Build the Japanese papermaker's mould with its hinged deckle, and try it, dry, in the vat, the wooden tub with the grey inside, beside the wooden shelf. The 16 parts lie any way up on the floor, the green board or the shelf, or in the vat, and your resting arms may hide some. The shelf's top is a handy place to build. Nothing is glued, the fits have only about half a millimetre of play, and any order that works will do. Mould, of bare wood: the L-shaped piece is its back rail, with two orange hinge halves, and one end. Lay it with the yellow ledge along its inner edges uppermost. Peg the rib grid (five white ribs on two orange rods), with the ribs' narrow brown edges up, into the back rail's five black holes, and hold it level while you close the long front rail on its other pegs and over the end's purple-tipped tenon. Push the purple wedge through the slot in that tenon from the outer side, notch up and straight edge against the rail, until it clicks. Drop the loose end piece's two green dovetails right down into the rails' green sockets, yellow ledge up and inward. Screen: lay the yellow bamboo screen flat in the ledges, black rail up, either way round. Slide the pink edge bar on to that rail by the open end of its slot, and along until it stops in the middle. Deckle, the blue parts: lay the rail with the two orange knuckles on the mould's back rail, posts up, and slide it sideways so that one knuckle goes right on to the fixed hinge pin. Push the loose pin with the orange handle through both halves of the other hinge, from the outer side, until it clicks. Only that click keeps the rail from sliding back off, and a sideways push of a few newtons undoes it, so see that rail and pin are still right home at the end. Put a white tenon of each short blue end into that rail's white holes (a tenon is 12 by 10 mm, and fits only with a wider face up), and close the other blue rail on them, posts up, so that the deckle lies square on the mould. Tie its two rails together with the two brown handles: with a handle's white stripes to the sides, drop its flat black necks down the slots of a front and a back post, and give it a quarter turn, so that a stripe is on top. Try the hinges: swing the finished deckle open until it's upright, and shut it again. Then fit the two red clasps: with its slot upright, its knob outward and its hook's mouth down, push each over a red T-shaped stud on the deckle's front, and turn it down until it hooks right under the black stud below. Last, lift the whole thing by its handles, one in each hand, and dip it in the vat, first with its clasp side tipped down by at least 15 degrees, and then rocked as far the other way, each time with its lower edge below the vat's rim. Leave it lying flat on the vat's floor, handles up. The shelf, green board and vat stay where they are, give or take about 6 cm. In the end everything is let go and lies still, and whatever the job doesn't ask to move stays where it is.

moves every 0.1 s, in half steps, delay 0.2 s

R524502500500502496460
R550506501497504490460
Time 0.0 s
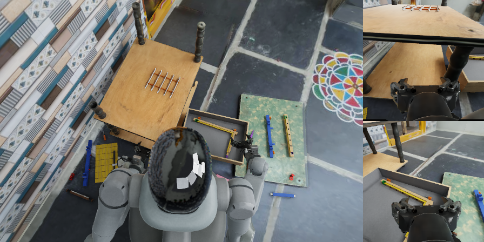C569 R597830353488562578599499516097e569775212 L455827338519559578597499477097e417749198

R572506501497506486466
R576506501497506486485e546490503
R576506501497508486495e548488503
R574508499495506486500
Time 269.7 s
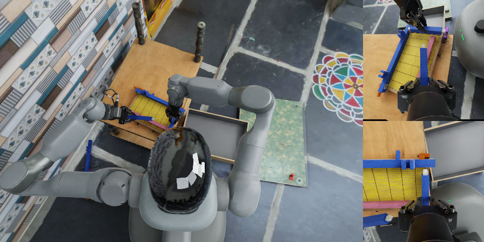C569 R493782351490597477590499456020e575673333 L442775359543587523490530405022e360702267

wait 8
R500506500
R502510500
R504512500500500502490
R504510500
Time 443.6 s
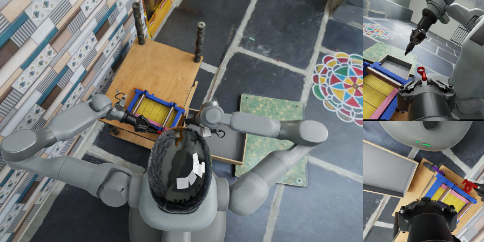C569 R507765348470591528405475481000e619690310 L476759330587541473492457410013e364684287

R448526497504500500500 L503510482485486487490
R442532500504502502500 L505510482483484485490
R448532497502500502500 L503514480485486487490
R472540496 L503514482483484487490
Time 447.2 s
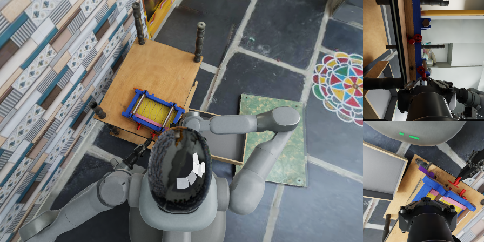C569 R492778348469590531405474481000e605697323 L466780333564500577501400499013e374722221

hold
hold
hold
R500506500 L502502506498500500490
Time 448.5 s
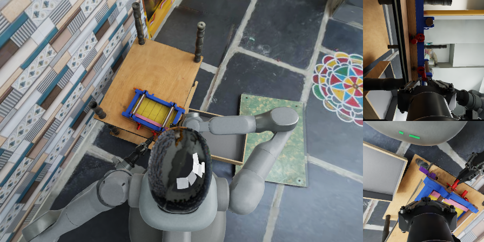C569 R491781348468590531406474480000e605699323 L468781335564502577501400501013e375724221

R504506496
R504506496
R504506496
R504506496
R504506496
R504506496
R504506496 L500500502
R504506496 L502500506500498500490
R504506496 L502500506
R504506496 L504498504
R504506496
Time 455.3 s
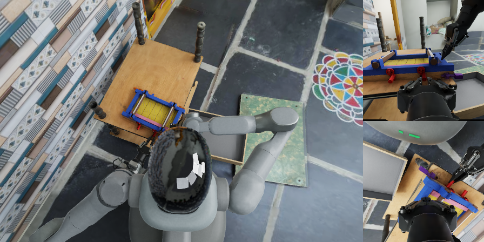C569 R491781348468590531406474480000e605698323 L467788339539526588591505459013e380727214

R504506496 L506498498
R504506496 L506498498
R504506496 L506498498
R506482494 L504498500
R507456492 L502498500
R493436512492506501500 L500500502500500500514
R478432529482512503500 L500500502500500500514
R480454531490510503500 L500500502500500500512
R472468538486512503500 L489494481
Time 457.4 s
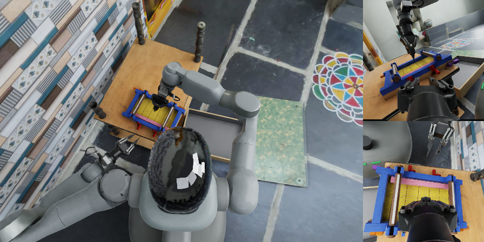C569 R465779370464590477411474536000e570701338 L444777337565531569560533428026e369694223

R498510500 L450460563510522523500
R498496502 L469472544507516516500
R498496502 L469474546505514516500
R498496502e498482500 L467470552503520520500e483520541
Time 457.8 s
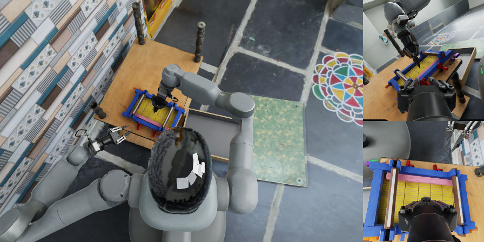C569 R465785370465590476411475537000e567703339 L437770346572538558541545420026e368696226

R498496502e498480502 L471468552505514516500e486520535
R502498504 L473474556505512514500
L478480564501518518500
R498496502 L478478564503514518500
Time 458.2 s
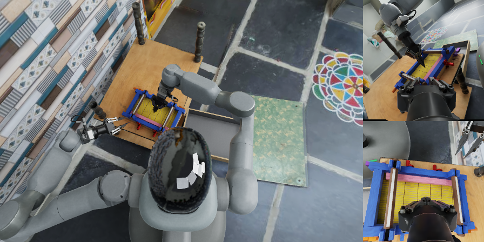C569 R465785370464590476411475537000e567701339 L434766353574545550527549417026e365699233

R498494502 L480486565503512516500
R500496500 L484494571501514518500
L485492575501514518500
L485498575499512518500
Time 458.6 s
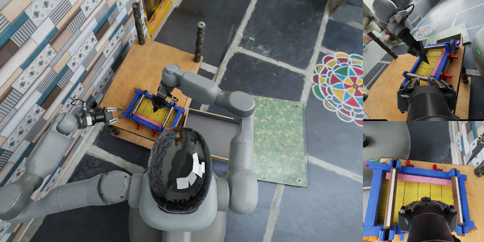C569 R465784370464590476411475537000e566700339 L432764366574555539507551414026e361699250

Re498486500 L485506579499512518500
Re498486500 L487508581499512518500
L485514579499512518500
L485516577499512518500
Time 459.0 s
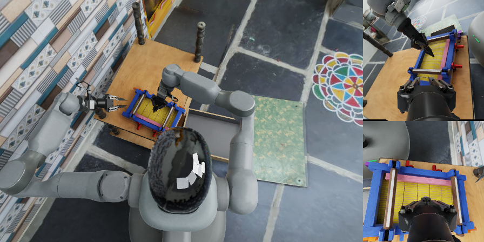C569 R465784370464590476411474537000e566699339 L430766380570565530491549413026e360698271

L485518577497512518500
L487508551499506512500
L491512551501504512500
L494524561497508516500
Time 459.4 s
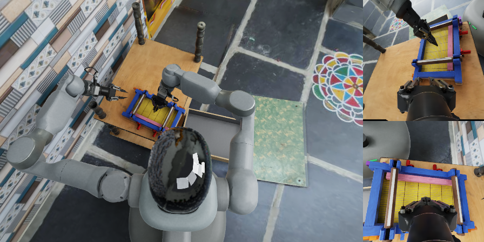C569 R465784370464590476411475537000e566699339 L429770393564573522477546414026e364697290

L503528572497512516500
L493516547499506510500
L500524534499502508500e525490545
L512534535499504508500
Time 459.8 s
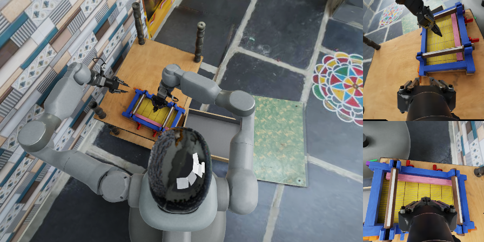C569 R465784370464590476411475537000e566699339 L430774403558580516467541415026e370696304

L520532537499506508500
L510526533498504506500
L503516520
L503514512
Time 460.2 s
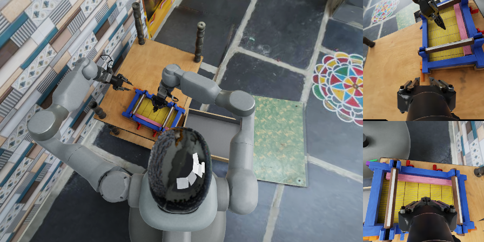C569 R465784370464590476411475537000e566699339 L433781409554583513461538416026e375695312

L505516508
L510518505
L508514505
L506512506
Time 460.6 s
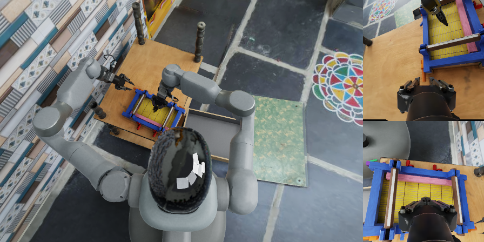C569 R465784370464590476411475537000e566699339 L435784410554583512461538416026e377696315

L502508506
L503508508
L505510508
L504508506
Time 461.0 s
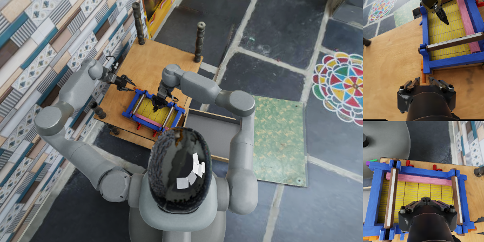C569 R465784370464590476411475537000e566699339 L436786410554583512461538416026e378697316

L500502506502498502475
L498498506502498502475
L500496504500500500485
L500496504500500498488
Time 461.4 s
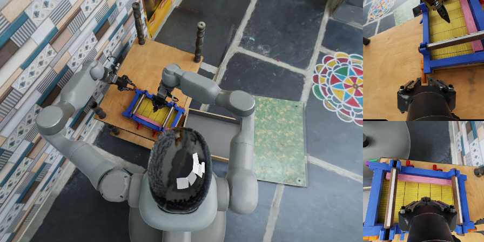C569 R465784370464590476411475537000e566699339 L437788411553584513461537416013e378697316

L500496504502500498488
L500496504502500500488
L500496504
L500496504
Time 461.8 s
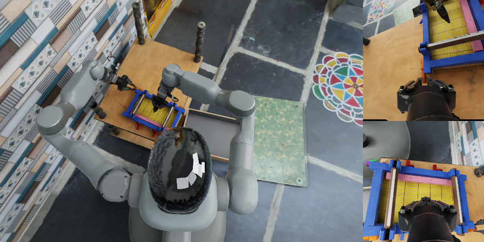C569 R465784370464590476411475537000e566699339 L437788411553584513461538416013e378697317

L500496504
L500496504
L500496504
L500496502
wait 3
R498504502
R498510502
R500514502
R502516500
R502512500
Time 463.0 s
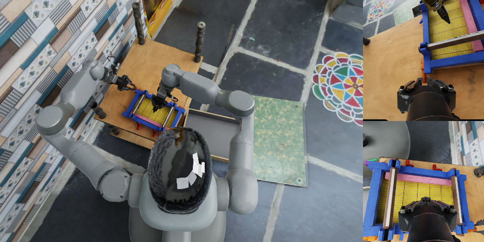C569 R464785370464590476411474537000e566699339 L436788411553584513461538416013e378697316

R502510500
R502508502
R502510502
R502508502 L502500500
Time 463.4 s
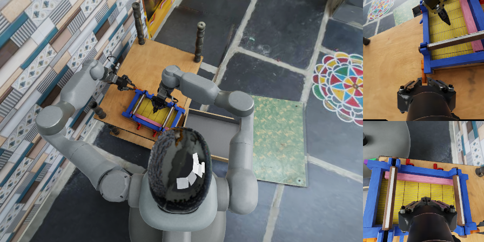C569 R464787370464590476411474537000e566700339 L436787411553584513461538416013e378697316

R500506500 L504500500
R500504500 L506500498
R502504500 L508500497
R502504502 L510502497
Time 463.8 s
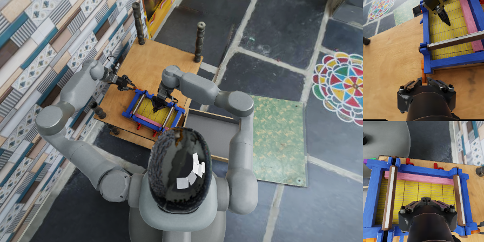C569 R464787370464590476411474537000e566700339 L436787411553584513461538416013e378697316

R502504502 L510502497
R502504500 L512502495
R502504500 L512502493
R502504500 L508502495
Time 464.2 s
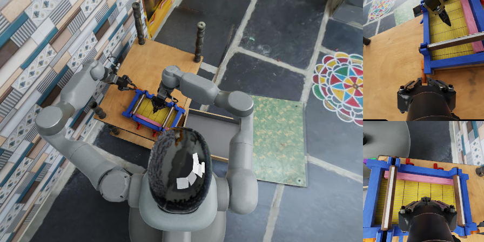C569 R464787370464590476411474537000e566700339 L438787410553584514461538416013e378697316

R502504500 L506502496
R502504500 L506502496
R502504500 L504502496
R502504500 L504502496
R502504500 L506502496
R502504500 L506502496
L506502496
L504502496
L504502496
R504480502 L504502498
R506456502 L502502498
R514434499510504495500 L502502498500500500514
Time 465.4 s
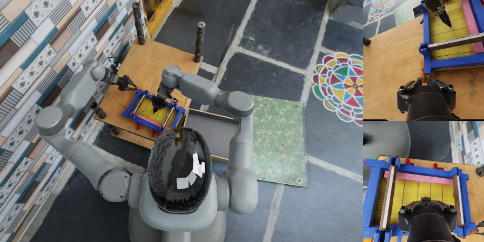C569 R465787370465590476411475537000e567698339 L438787410553584514461538416013e378697316

R522428495519506491500 L502502498498500500514
R515452491514502495500 L502502498498500500511
R515464485517504491540 L484486495
R525462480525510484540 L469466492
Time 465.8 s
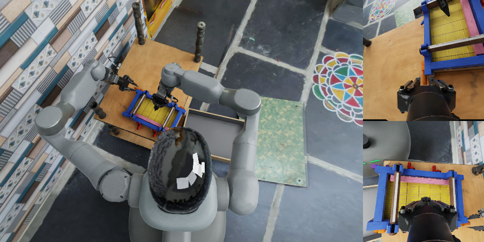C569 R467775369468593484411475537000e571690338 L439787410554583513461538416025e377696315

R532454468529508482532 L461450492506506506500
R544464467529508482513 L461446490513512509500
R554480465529508484500 L473456492517518513515
R562490462529508484500 L486470493519524515515
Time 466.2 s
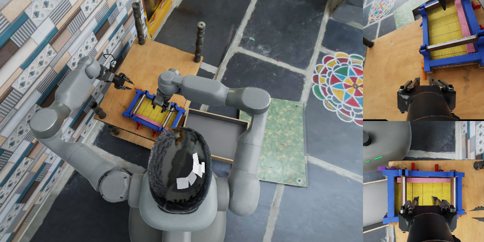C569 R473769366478597503411479541038e574680335 L433779409552584515458540418025e375694312

R544498471517504489500 L497486492513516509511
R533524482514502493500 L499490490511514509500
R538548494516504493500 L501490488515520513500
R531542486510502493500 L507490490511516509500
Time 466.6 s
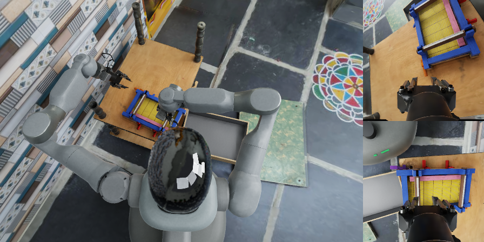C569 R483768361487597522412479542039e579672332 L430772408546587519444545431040e372692308

R514538495 L509494485511518511500
R501540508e497540512 L509494481515526515500
R499536508e497540512 L516490475517530515500
R496522504 L518494473517530515500
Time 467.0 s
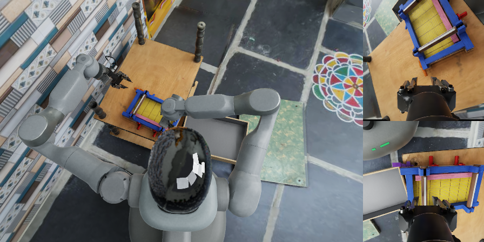C569 R486778361490596527411480542039e579675333 L432769406541588522430546446040e371691305

R496506506500500500460 L520500469515530515500
R498502502500500500460 L520504467515530515500
R500498502500500500472 L522506465513530515500
R500498500500500500482 L522506463513532515500
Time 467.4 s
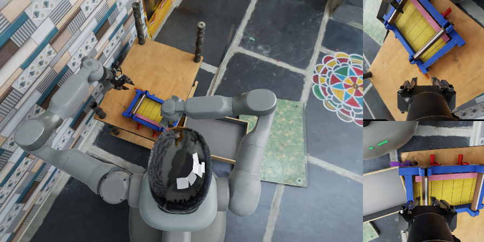C569 R486780361491596526411480542018e579679334 L435768401536590525415543469040e369691301

R500498500500500500482e502514502 L520506461511534513500
R500498500500500500482e504516502 L517508459509534511500
L513508459509534511500
L507510453507534514500
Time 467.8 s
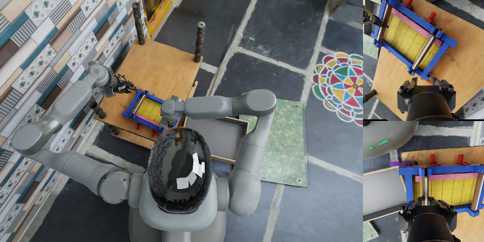C569 R486781361491596526411480542018e579680334 L439767395534591525407537494040e368687298

L495510446507536518500e527372490
L490508442505536518500e531390486
L490510444503534514500
L493510448503532512500
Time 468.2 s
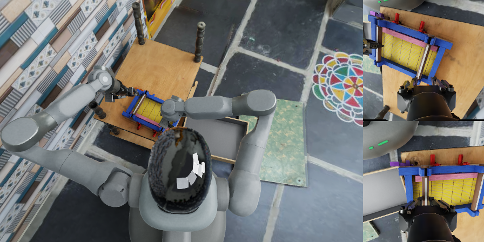C569 R486780361491596526411480542018e579681334 L442767386532592522406528520040e371669296

L497528458503526512500
L504542470503520508500e521470515
L507544478500514504500e529466522
L499536488498506506500
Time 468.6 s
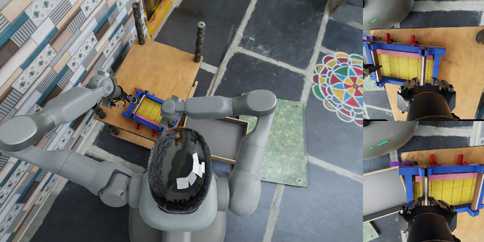C569 R486780361491596526411480542018e579681334 L442770379531593520410521538040e374661295

L500530498
L500526500e532472528
L498522504e540462528
L492520503
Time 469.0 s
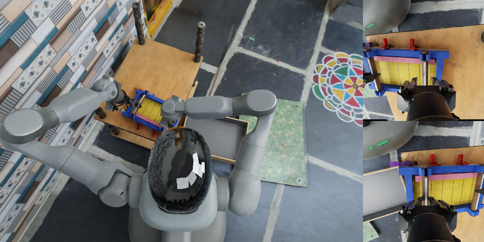C569 R486780361491596526411480542018e579681334 L445776377530594518412520542040e379656299

L492518503
L494518502e529478520
Re500510502 L496518506e538472524
Re500510502 L492516503
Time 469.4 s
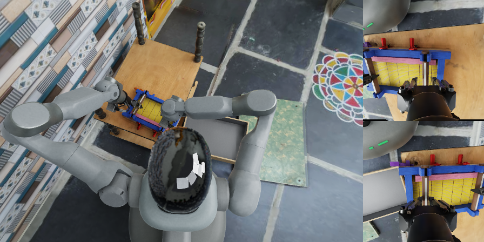C569 R486780361491596526411480542018e580681334 L446779378530593518412520542040e384652303

L492510501498500502460
L492506501500500500460
L492506501500500502472
L498504498500500500482e508494503
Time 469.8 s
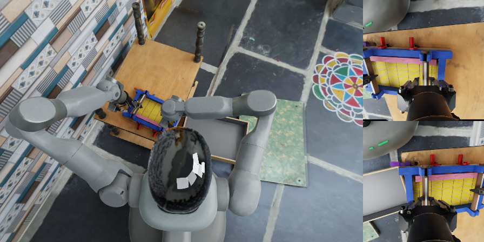C569 R486780361491596526411480542018e580682334 L445780378530594518412520542019e388649305

L498504498500500500482
L498504498498500500482
L498504498
L498504498
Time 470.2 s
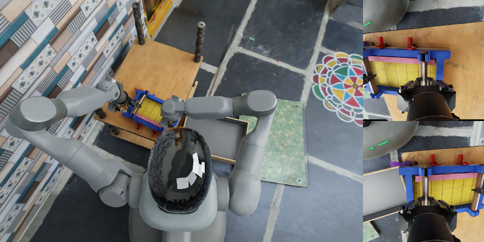C569 R486780361491596526411480542018e580682334 L445780378530594518412520542019e389648306

L498504498
L498504498
L498504498
L498504498
L498502498
hold
R498476502 L498478498
R498452502 L498454498
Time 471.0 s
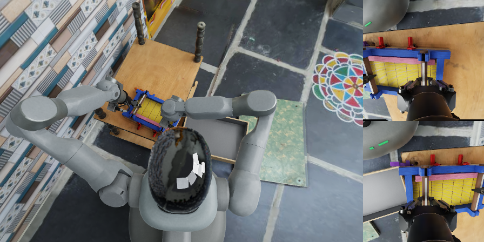C569 R486780361491596526411480542019e580681334 L445780378530594518412520542019e389647305

R510446503 L510450501
R520454503 L520456503e537452490
R526462498 L526462496502498500490e548448493
R524460500 L524460498
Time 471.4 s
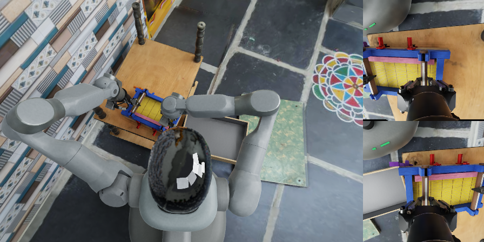C569 R487773361490596526411480542019e582678333 L445773377529594517411520542019e390644303

R538474500502498500490 L536476496
R552488499e546476471 L550490495502498500490
R560496498502498500490e552478467 L558496492e549472517
R562498498500496498490 L560498492502498500490e553472517
